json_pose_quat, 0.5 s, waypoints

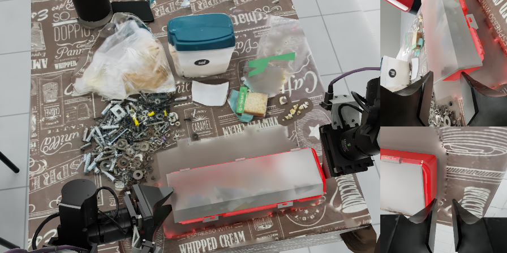R 310 -266 46, 20 26 -95, 24 -95 -21, 20. L 239 65 60, 29 -92 -26, -57 5 -82, 38. Camera -1 -1 868, 45 3 -89, 1 -100 -2
{"right": {"position": [0.310, -0.266, 0.046], "rotation": [0.118, -0.980, -0.110, -0.115], "gripper": 0.020}, "left": {"position": [0.239, 0.065, 0.060], "rotation": [0.078, 0.331, -0.722, 0.603], "gripper": 0.038}}

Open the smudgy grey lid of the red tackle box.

{"right": {"position": [0.312, -0.263, 0.055], "rotation": [0.113, -0.978, -0.110, -0.134]}, "left": {"position": [0.248, 0.061, 0.061], "rotation": [0.062, 0.338, -0.721, 0.602]}}
